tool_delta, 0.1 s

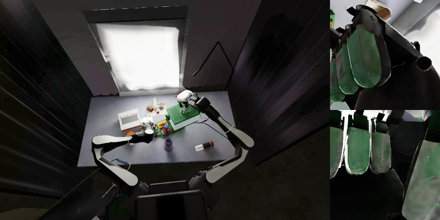R 97 1013 606, -55 76 -34, 41 -11 -91, 21, tips 47 95 69, 48 48 71, 23 73 8, 36 71 -7, 49 71 -22. L -115 1191 535, 53 84 10, -37 13 92, 43, tips 26 -107 77, 27 -37 80, 18 -73 13, 35 -70 1, 50 -70 -13. Camera 1280, -2 86 51, 100 2 0

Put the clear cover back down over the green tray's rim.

R481487506501499496479t500500500l500500500 L500500500500500500505t500500500i500500500m500500500
